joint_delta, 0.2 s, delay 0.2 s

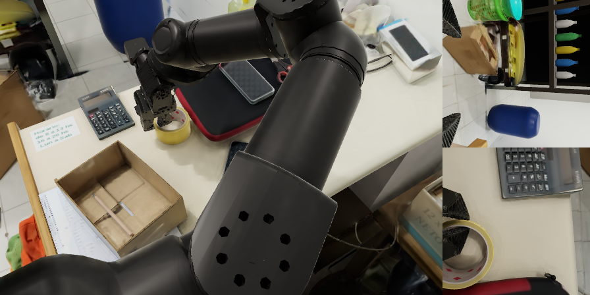R joints -110 -58 127 -96 -140 31 -41, 516 -320 39, 34 -3 -94, -8 -100 0, 10. L joints -2 11 2 -119 10 42 -6, 594 234 95, 95 -15 -27, -15 -99 0, 95. Camera -89 -157 723, 53 -31 -79, -51 -86 0

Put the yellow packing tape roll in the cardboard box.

R404474478491423593429490
